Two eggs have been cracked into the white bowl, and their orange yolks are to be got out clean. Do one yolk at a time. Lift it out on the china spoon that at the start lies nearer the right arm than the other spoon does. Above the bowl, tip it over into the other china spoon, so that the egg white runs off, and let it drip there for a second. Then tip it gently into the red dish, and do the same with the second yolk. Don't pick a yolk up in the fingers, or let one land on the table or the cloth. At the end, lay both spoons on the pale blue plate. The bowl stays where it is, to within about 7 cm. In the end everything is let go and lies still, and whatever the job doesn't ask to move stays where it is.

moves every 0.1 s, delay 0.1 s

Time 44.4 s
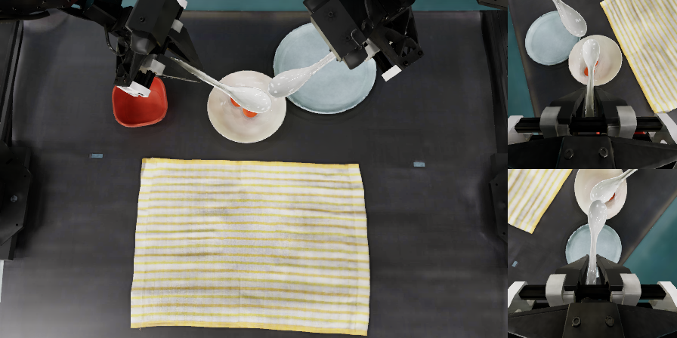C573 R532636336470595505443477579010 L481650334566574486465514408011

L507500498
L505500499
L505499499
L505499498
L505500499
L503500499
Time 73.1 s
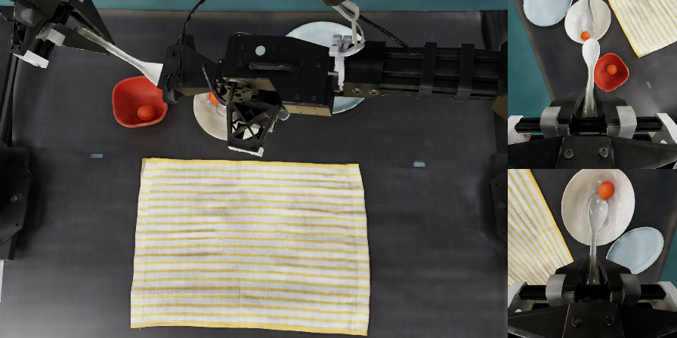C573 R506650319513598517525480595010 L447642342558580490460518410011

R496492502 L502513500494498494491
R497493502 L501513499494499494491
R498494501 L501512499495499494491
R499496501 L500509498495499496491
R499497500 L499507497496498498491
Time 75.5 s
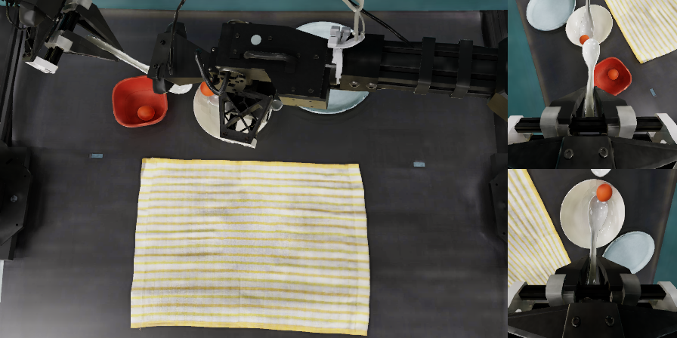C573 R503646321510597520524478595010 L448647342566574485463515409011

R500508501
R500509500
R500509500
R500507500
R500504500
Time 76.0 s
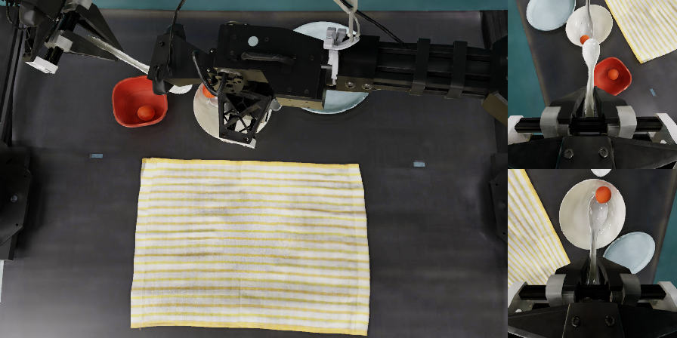C573 R503648321511597520524478595010 L448647342566574485463515409011

hold
hold
hold
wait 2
R502502498502500504491
R504505497505500508491
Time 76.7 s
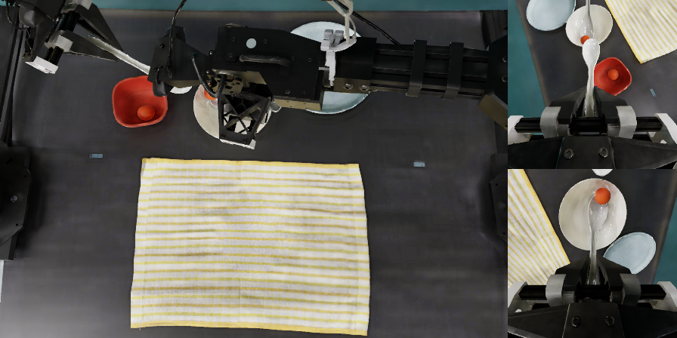C573 R503649321511597520524478595010 L448647342566574485463515408011

R507507495509500513491
R507505493511500516491
R506505490512499517491
R506505489512498517491
R506499490509498514491
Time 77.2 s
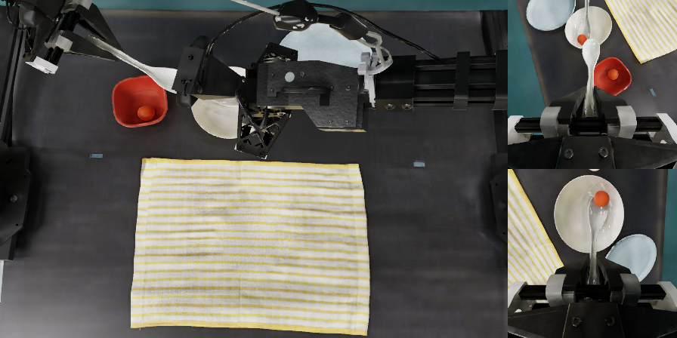C573 R506653321494594533531470590010 L448647342566574485463515408011

R507494491507498510491
R514485498504491505491
R521481503501484501491
R525479508500480499491
R527481513499481499491
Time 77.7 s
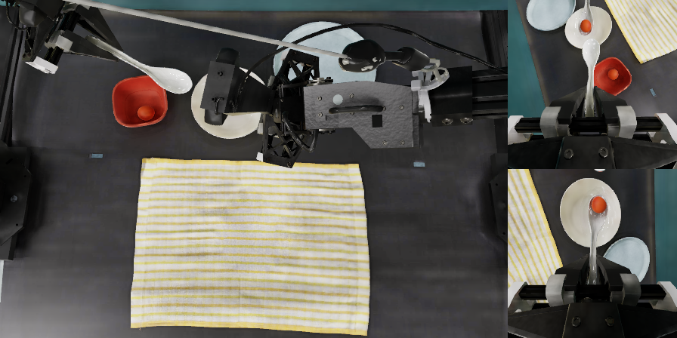C573 R510649320479590538520466592010 L448647342566574485463515408011

R527484513499481499491
R527487513498481499491
R526491511498481499491 L514501496
R525494512498482499491 L528502492
R517498507498489500491 L527502490
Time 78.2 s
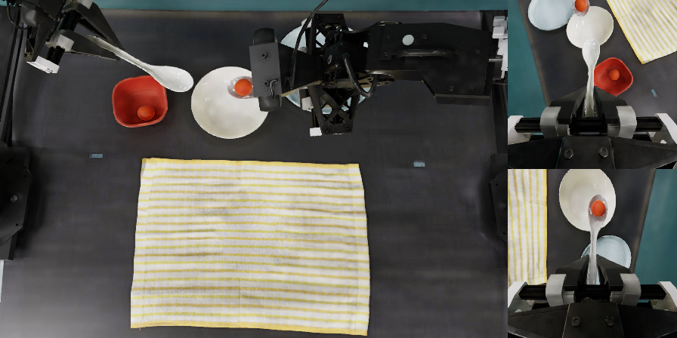C573 R520642327471591529488466593010 L450647342566574487464515408011

R517500506498489499491 L532502489
R519500506498485499491 L535502491
R515501504498489499491 L529501494
R515501507498491500491 L530500493
R515502504498489499491 L529500495
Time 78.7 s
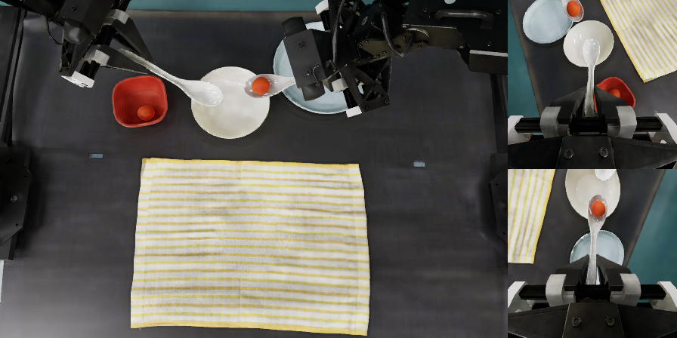C573 R527640331467592522469467589010 L462649337566574485463515408011

R515502504498489499491 L530500493
R511503503498494499491 L522498495
R507505498498498499491 L519498496
R504505496 L518498497
R503505496 L518498497
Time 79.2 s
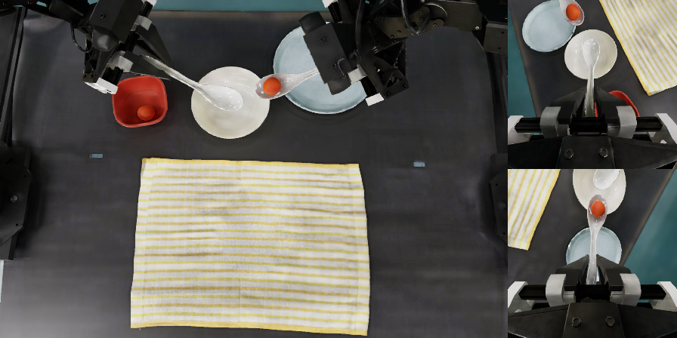C573 R530639333465592518458468585010 L470650336566574486463515408011

R503505496 L517498496
R503505496 L515497498
R502503497 L514497497
R501502498 L514497497
L514498498
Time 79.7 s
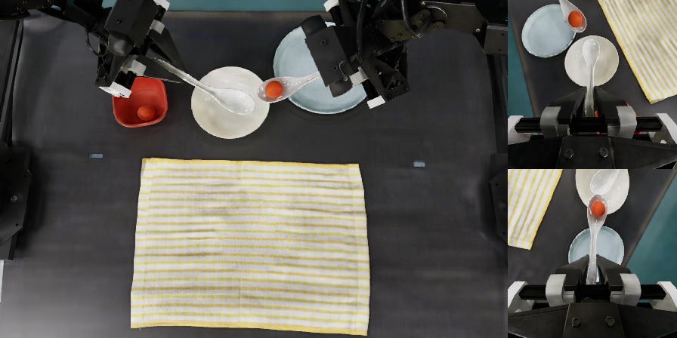C573 R531640332466592516458469585010 L474651334566574486463515408011

L512497499
L509497499
L507496499
L507496500
L507496499
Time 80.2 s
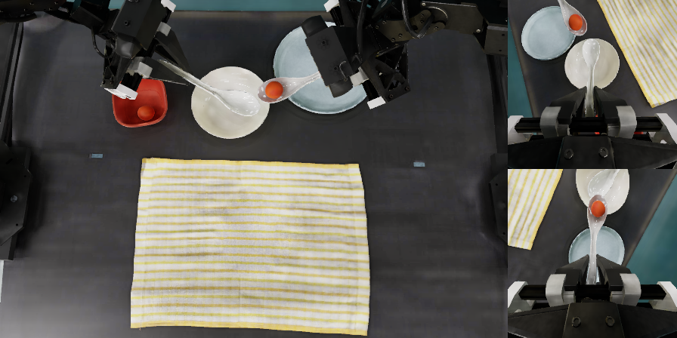C573 R531640332466592516458469585010 L476651334566574486463515408011

L505498499
L502499500
hold
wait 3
R495496499501500493491
R491491498502501486491
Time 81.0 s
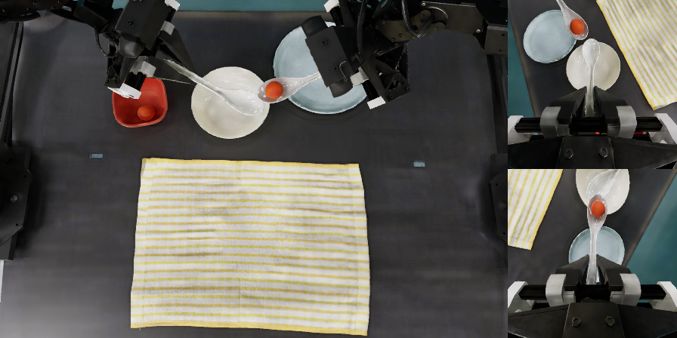C573 R531640332466593517458469585010 L478650334566574486463516408011

R485487497503500481491
R482485496504499479491
R482485497504499479491
R483484498504499479491
R482484498504500479491
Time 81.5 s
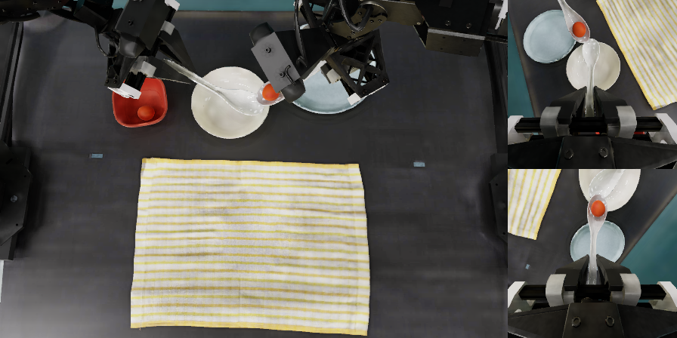C573 R526635331494598520450480584010 L478650334566574486463516408011

R482484498505500479491
R483486497504500480491
R484488497504500483491
R486489498504500486491
R491492499503500492491
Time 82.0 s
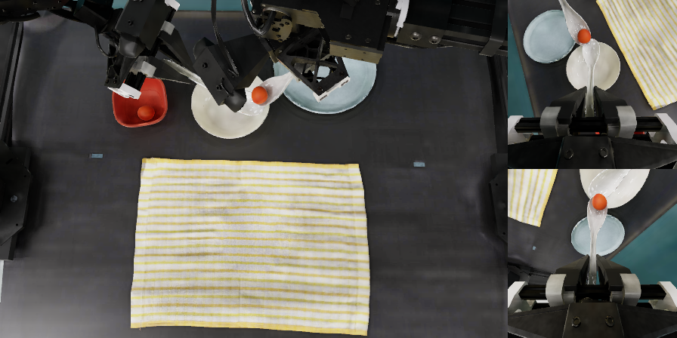C573 R519631330522594524446491584010 L478650334566574486463516408011

R493493499502499494491
R492492499502499494491
R491493499502499492491
R491493498502499492491
R491492497502499493491
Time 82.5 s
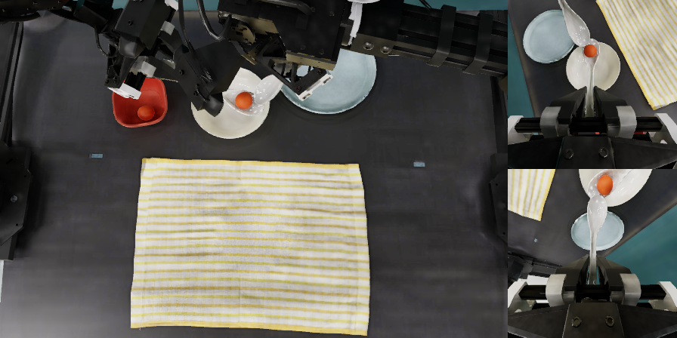C573 R516629331533591526445496584010 L478650334566574486463516409011

R493493497502500494491
R496494498502500497491
R498495498
R499495499
R499496499
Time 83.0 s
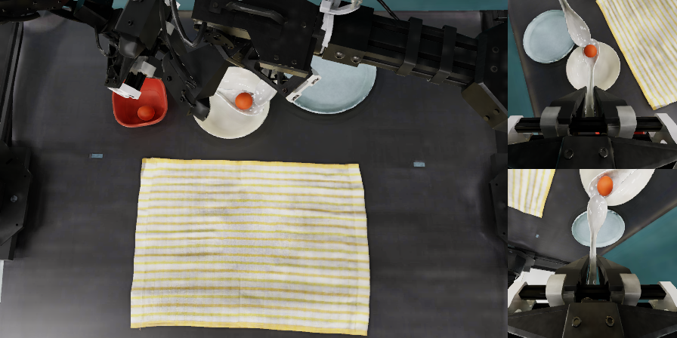C573 R514628330539588527445498584010 L478650334566574486463516409011

R499496499
R499497499
R499498499
R500498499
hold
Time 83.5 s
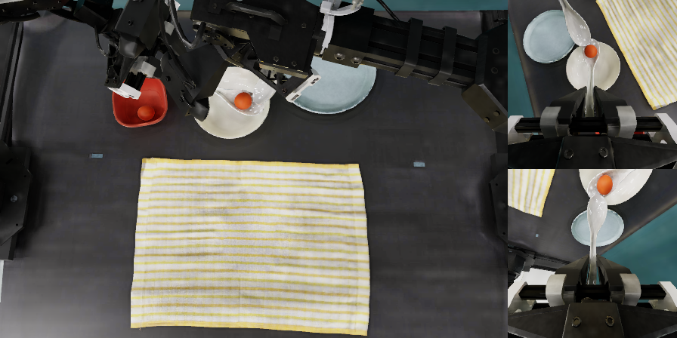C573 R514627330538588528445497584010 L478650334566574486463516409011

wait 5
R509494501500499504491
R517488501500499509491
R522484503499501513491
R523486505497503515491
R523495511496506515491
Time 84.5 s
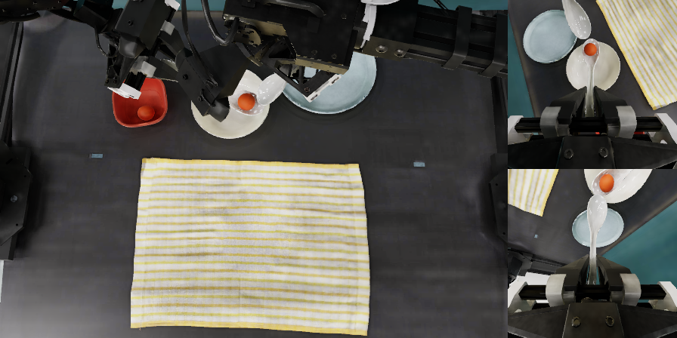C573 R519625329529591528443493582010 L478650334566574486463516409011

R522503513495508515491
R519510517494511517491
R518515519493513517491
R516518521493515518491
R515520521493516517491
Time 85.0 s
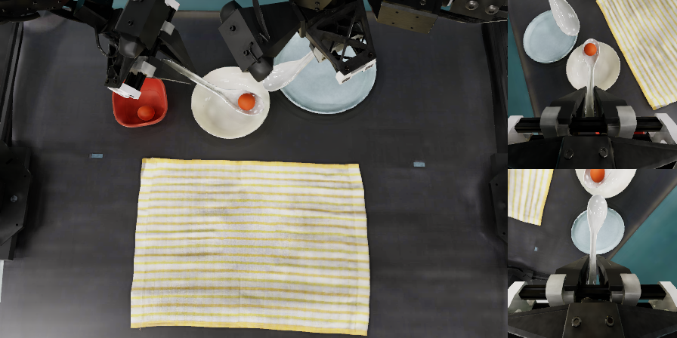C573 R526627334510598519455487589010 L478650334566574486463516409011

R514521521493516518491
R514522520492516518491
R515523520493515518491 L488495502500500501491
R516524520493515518491 L477489504501500503491
R516526519493514518491 L465486508502499504491
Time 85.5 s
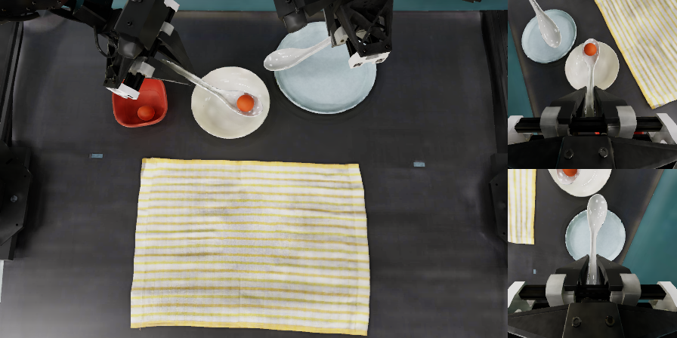C573 R532637343487599509478488597010 L476650333565574485462515409011

R516527519492514518491 L459487510503499504491
R515528519492515519491 L457490509503499504491
R515529520492515519491 L455493508503499505491
R511520514495512512491 L469496505502499504491
R511521513494512512491 L469497506502499504491
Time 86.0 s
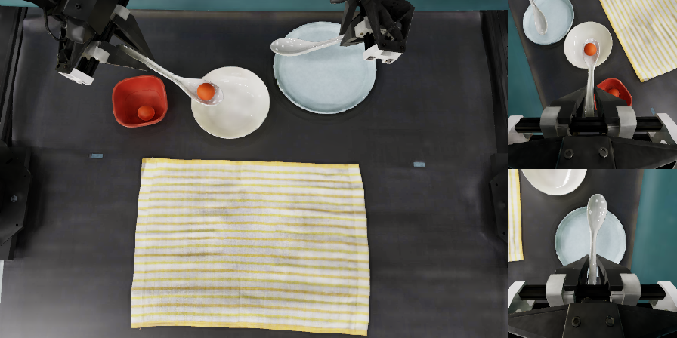C573 R538648350463593504497494600010 L460645337561579488461516409011

R511526512493511513491 L464498505502500504491
R511525511494510511491 L468499505501499503491
R510517510495509505491 L466500507502499504491
R504510503496506502491 L466501505502500504491
R502507500497503500491 L465501505502500504491
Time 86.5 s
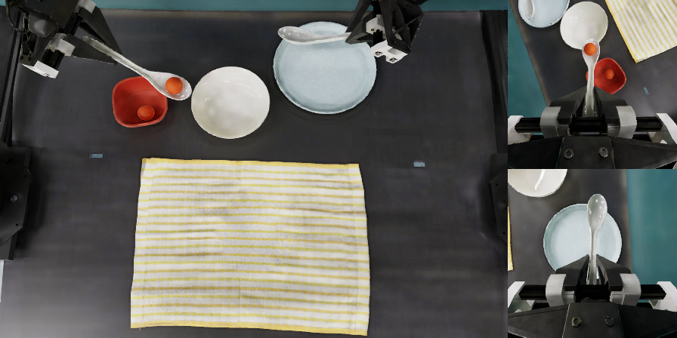C573 R541653355450587505508499600010 L448644339556582490461516409011

R502508499497502500491 L469502505501500504491
R502508499497502500491 L475503503501499503491
R502508499498502499491 L479503502501500503491
R502506500 L482503502
R502504500 L485502501
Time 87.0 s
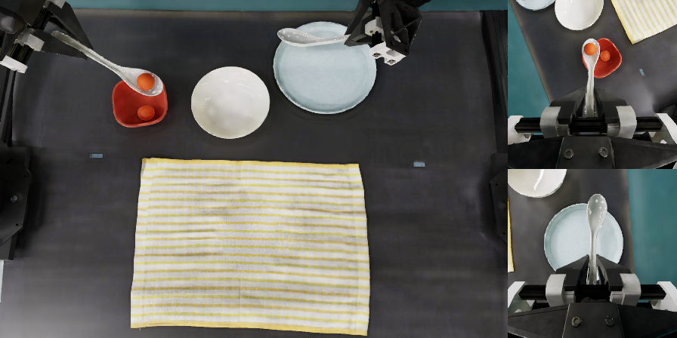C573 R541654354450587504509500600010 L437644341553585492460516410011

R501502500 L487503501500499502491
L488503500
L488503500
L488503500500500501491
L491502501
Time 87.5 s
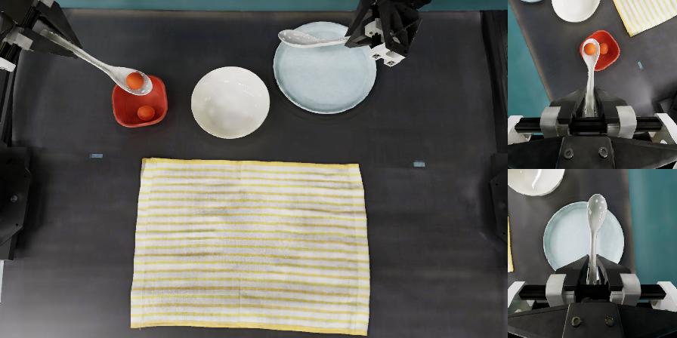C573 R542655354451587504509501600010 L433644341551586492460516410011

L494502500
L496502499
L497501499
L497502499
L497502500
L497501500
L498501500
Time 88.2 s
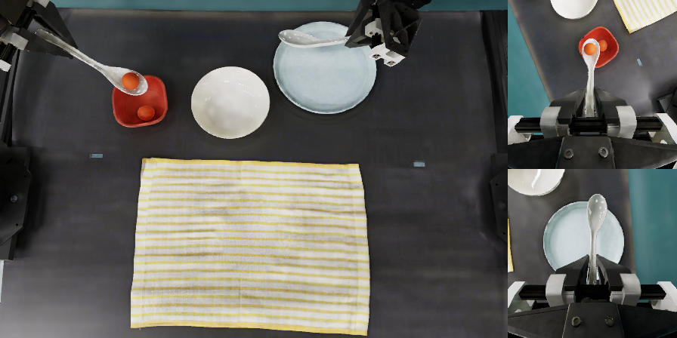C573 R542655354451587504510501600010 L431644342551586492460515410011

hold
hold
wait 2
R500513502500500507491 L503502499503500507491
R500526504501500513491 L506503497505500513491
R502532504500502514491 L512501494507502517491
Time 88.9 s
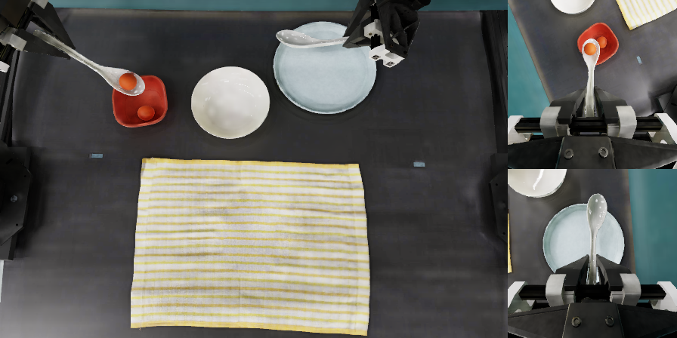C573 R541657355446584504507500600010 L430645341546588494461514409011

R503529503499504513491 L514497496508503517491
R501521500498503510491 L514492500509502517491
R501515498498503507491 L514489500509502518491
R501508497498502504491 L515486500510503518491
R501505496 L514486500509503518491
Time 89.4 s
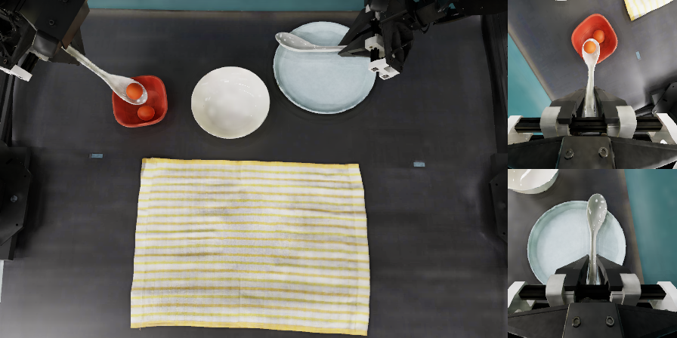C573 R541666357434575506509500600010 L435644339521598502457511410011

R502503496499500500516 L513487501508502516491
R503503496499499500516 L512488501507502514491
R502503496499499500513 L511490501506502512491
R502502496 L510492502505502507491
R502502496 L510493502504501507491
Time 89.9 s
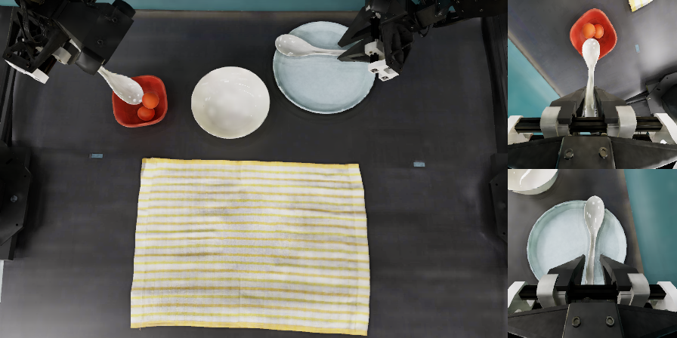C573 R541667356433574506510501600024 L438640337499600510454508412011

R501501498 L510493501505501507491
L511492500505501509491
L512492500505502508491
L509494501504501505491
L507496502503501502491
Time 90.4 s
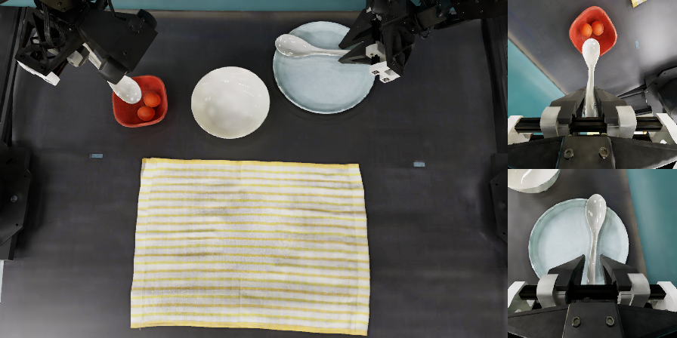C573 R541667356433574505509501600025 L440638337487598514453506412010

L506497502
L506497502
L506497502
L507497502
L505498501
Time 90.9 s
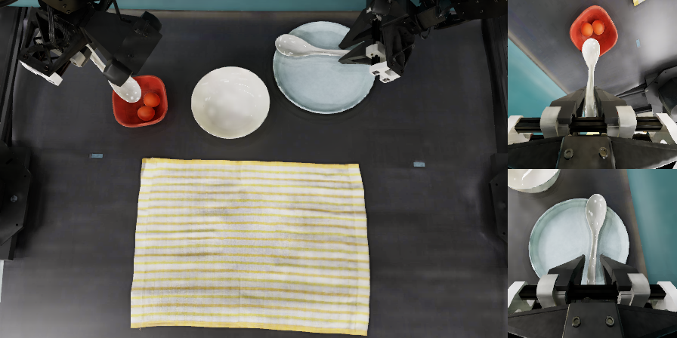C573 R541667356433574505509501600025 L441638337485598515452506412010

L503499501
hold
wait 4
R503489500 L492492502498500495491
R507478499 L484483504496500490491
R511465500 L485483507495499486491
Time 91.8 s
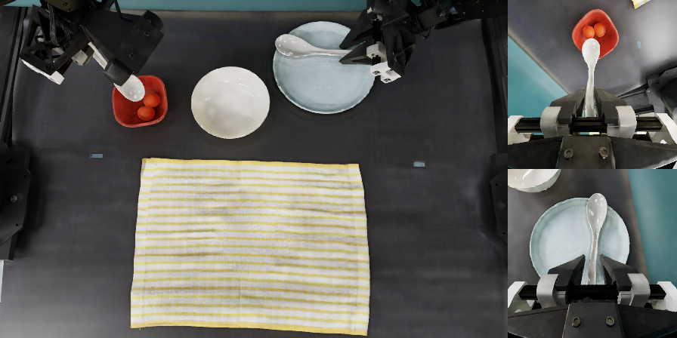C573 R542666355433575505509502600025 L441636337489598515451508413010

R513458500 L491490507494497486491
R510470500 L496498502496498491491
R511471499 L510502501496497492491
R513467499 L523504500495497491491
R514464499 L527504502495497491491
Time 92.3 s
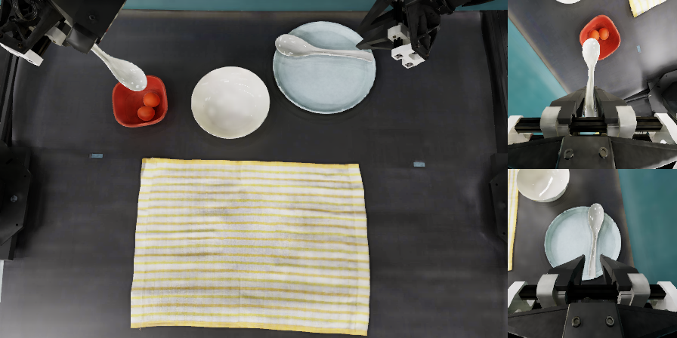C573 R547653355433574504509503600025 L441633340505599509454510412010

R508476501 L533504503496496492491
R503487502 L538504503496496492491
R499493503 L543504502496496491491
R498494504 L530502500497498493491
R498494504 L530501500497497494491
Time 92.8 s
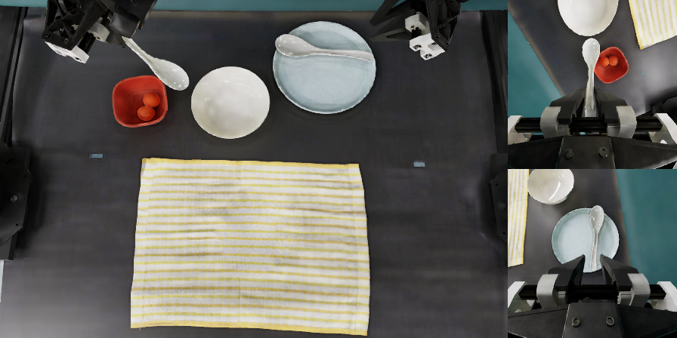C573 R550647354434575504509503600025 L456635341516599504460510409010

R498494504 L535503501497496494491
R498494504 L542504501496496492491
R498496503 L530502500497498494491
R499498502 L530501501497497493491
L535502502497496492491
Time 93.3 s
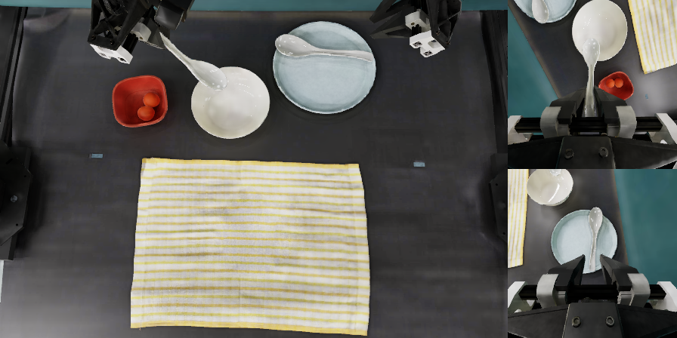C573 R550646355433574505509502600025 L469638341523597500465508407010

L542504501496496491491
L530501500497497494491
L530501501497497493491
L534503502497496491491
L540503502497496490491
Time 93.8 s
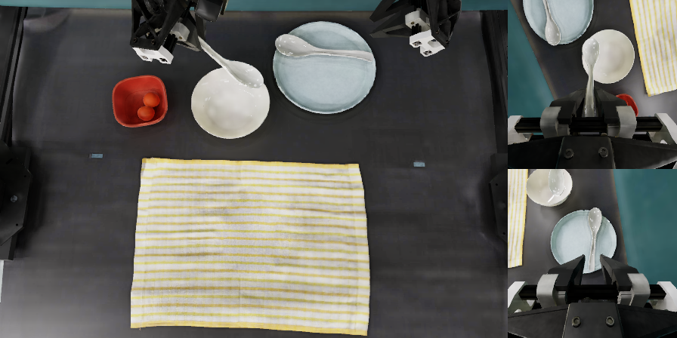C573 R550646355433574505509501600025 L483640342532595497470507405010

L542504502496496489491
L543505502496496489491
L541505503496496490491
L541506503496496490491
L541506502496496489491
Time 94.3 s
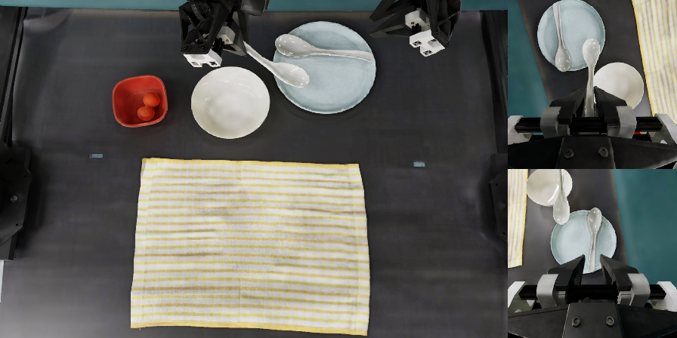C573 R550646355433574505509501600025 L500646343544589494477505403010

L539504502497496489491
L528500502498497492491
L523498501498498493491
L521497502499498493491
L520497503499499494491
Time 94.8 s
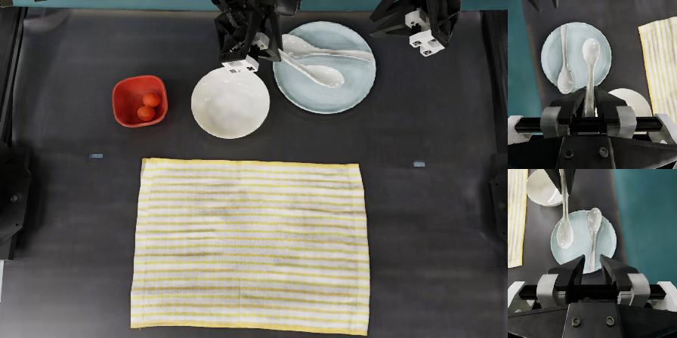C573 R550646355433574505509501600025 L513650344553584492482502402010

L517497502499499494491
L515495501500499495491
L513494502500499495491
L512493501500500496491
L511493501500499496491
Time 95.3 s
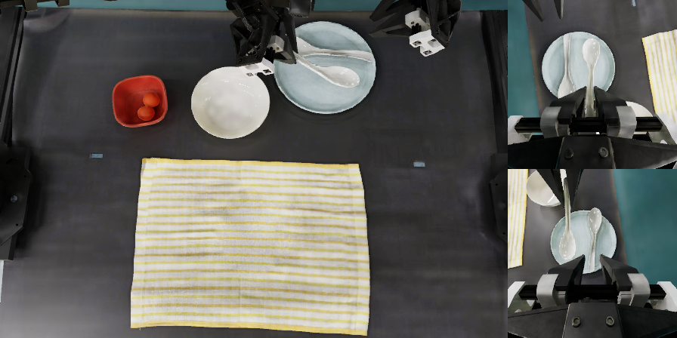C573 R550646355433574505509501600025 L519653344557582491484500401010

L511492502500499496491
L510493501500499496491
L507491501500500496491
L504490501501500497491
L503490502501500497491
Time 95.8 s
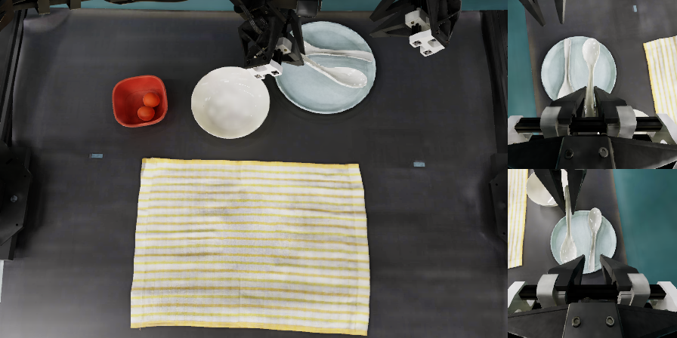C573 R550646355433574505509501600025 L522654344559580491485499401010

L502489502501500497491
L502489502
L502490501
L501491501
L501491501
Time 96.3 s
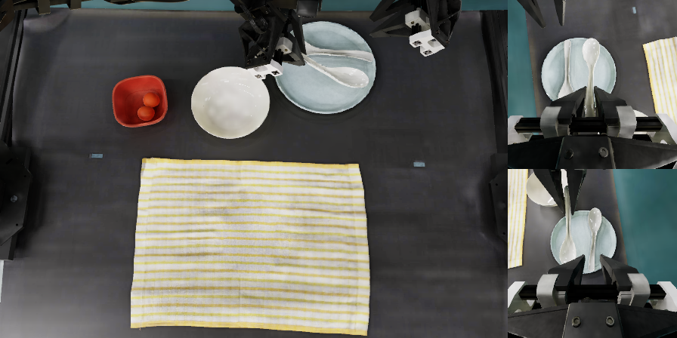C573 R550646355433574505509501600025 L522654344559580490485500401010

L501492501
L501493501
L500496500
L500498501
hold
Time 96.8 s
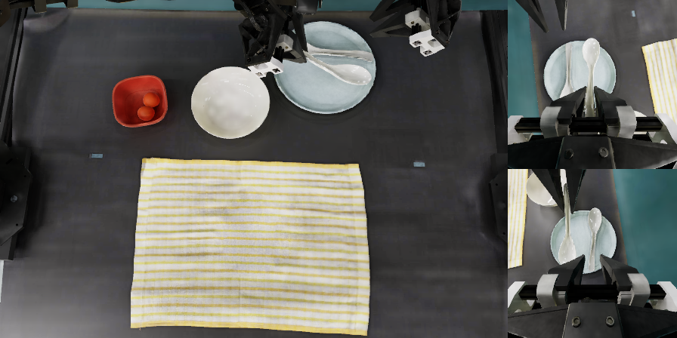C573 R550646355433574505509501600025 L523652344560579491485501401010

hold
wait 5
L502510500499500496491
L504519500499500492491
L503526501498499491491
L498528501496498495491
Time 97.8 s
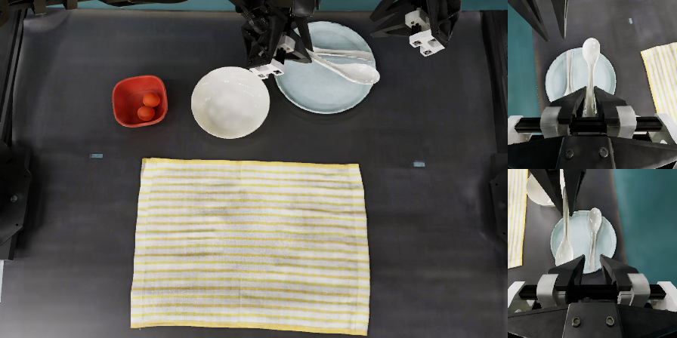C573 R550646355433574505509501600025 L525651344567574491482504402010

L496530503495497497491
L495529504496497498491
L495528503496497498491
L494527502496498499491
L494526501496498500491
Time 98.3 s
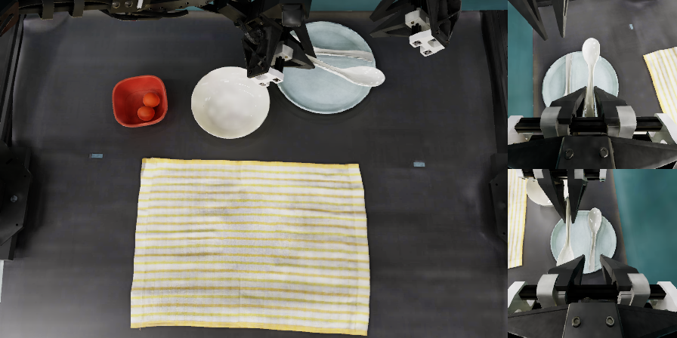C573 R550646355433574505509501600025 L527656344574567490483504402010

L494526502496498500491
L493526502497498500491
L493525502497499500491
L492522501497499502491
L492520502497498503491
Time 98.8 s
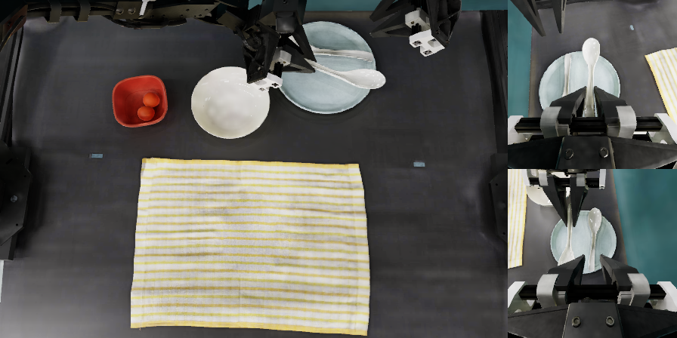C573 R550646355433574505509501600025 L527659344577563489483504402010

L492518502497498503491
L492519501497499503491
L492518501497499503491
L493515501498499503491
L497508500
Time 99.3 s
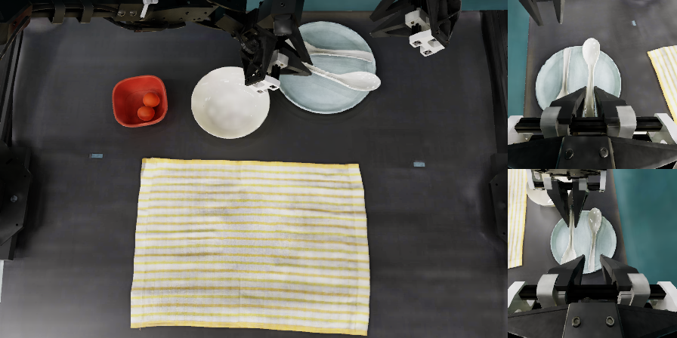C573 R550646355433574505509501600025 L526662344576564489484502401010

L499504500
L499502500
hold
hold
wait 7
L500500500500500500516
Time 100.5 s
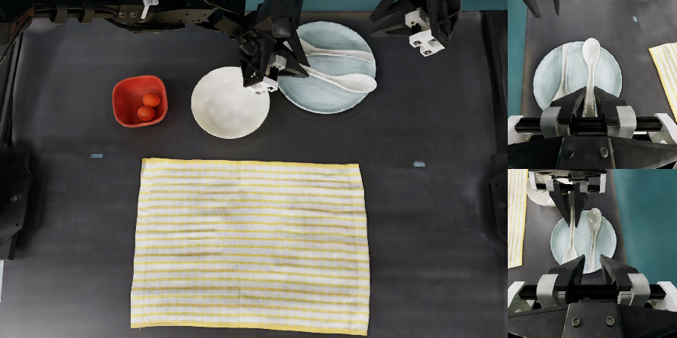C573 R550646355433574505509501600025 L525664344575565489485501401010

L501499500500500500516
L500500500500500500513
hold
hold
hold
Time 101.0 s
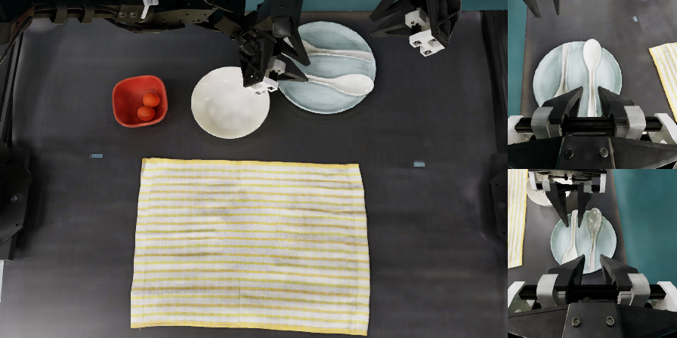C573 R550646355433574505509501600025 L525664344575565489485501401025

hold
L496490501
L492479501
L487465502
L485453504
L481447505
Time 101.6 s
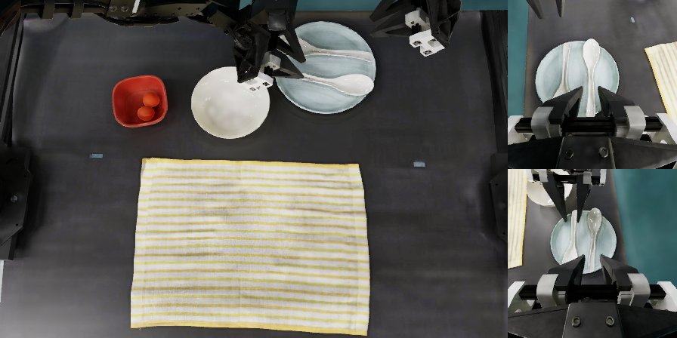C573 R550646355433574505509501600025 L522659345574566488485499401025

L477444505
L484460503
L492477501
L498490498
L499492498
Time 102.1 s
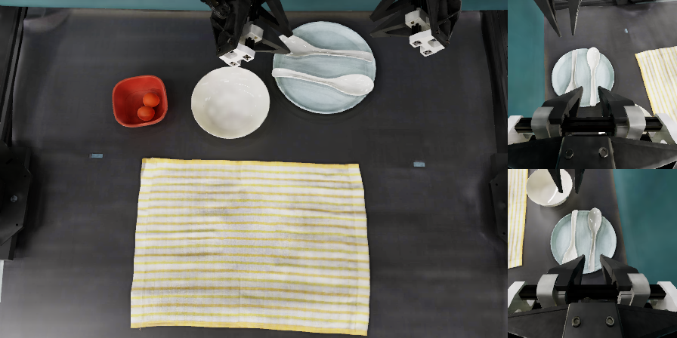C573 R550646355433574505509501600025 L516645347575565489485500401025

L500491498
L500493498
L501496499
L501498499
hold
